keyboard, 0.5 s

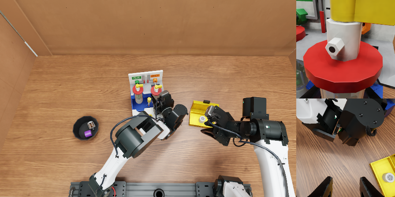R 215 683 229, -59 74 31, 50 4 87, 32. L 33 825 447, -46 9 89, 89 1 46, 38. Camera 923, -1 89 46, 100 1 0

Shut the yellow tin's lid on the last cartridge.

R> x1 L> x10
